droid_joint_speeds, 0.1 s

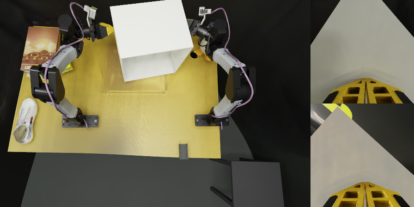R joints 9 102 64 39 -49 47, 461 -178 524, 52 85 0, 58 -36 -73, 0. L joints -8 102 67 43 77 -47, 391 162 554, 8 -100 3, -78 -5 63, 0. Camera -115 -3 1300, 20 -4 -98, -1 -100 4

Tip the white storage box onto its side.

[-0.09, 0.04, -0.01, -0.03, 0.06, 0.01, 1.00, 0.18, 0.05, -0.03, -0.10, -0.12, -0.04, 1.00]
